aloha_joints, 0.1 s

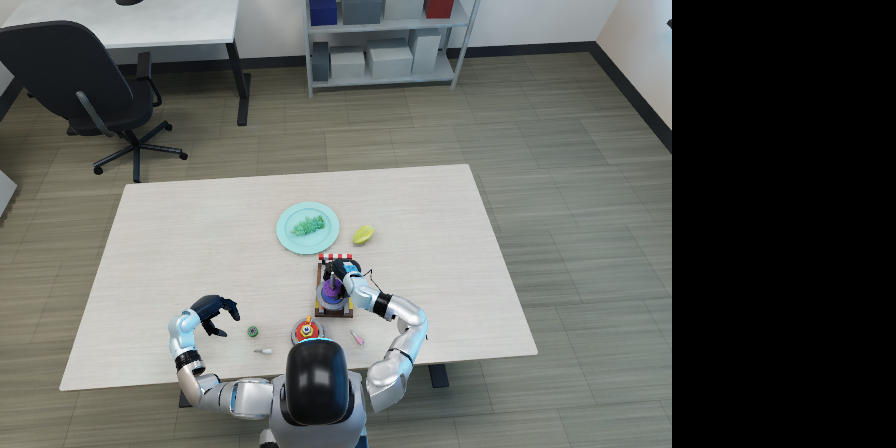R joints -74 -49 69 -5 23 48 -6, 336 -43 141, -29 70 -65, 94 33 -6, 61, tips -57 46 113, -56 118 120, -62 49 36. L joints -20 49 17 30 5 -36 -58, 240 263 143, -35 -47 -81, 82 -57 -3, 42, tips 4 55 125, 4 107 131, 42 42 54. Camera -154 -32 1215, 56 -3 -83, -7 -100 -1
[-0.354, 0.857, 0.304, 0.525, 0.087, -0.623, -1.019, 0.44, 0.004, 0.055, 0.125, 0.004, 0.107, 0.131, 0.042, 0.042, 0.054, -1.294, -0.849, 1.205, -0.079, 0.407, 0.844, -0.096, 0.61, -0.057, 0.046, 0.113, -0.056, 0.118, 0.120, -0.062, 0.049, 0.036]

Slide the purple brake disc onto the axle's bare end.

[-0.354, 0.857, 0.304, 0.525, 0.087, -0.623, -1.019, 0.50, 0.004, 0.056, 0.125, 0.004, 0.106, 0.131, 0.042, 0.042, 0.054, -1.270, -0.839, 1.212, -0.061, 0.394, 0.822, -0.114, 0.46, -0.057, 0.046, 0.113, -0.056, 0.118, 0.120, -0.062, 0.049, 0.036]
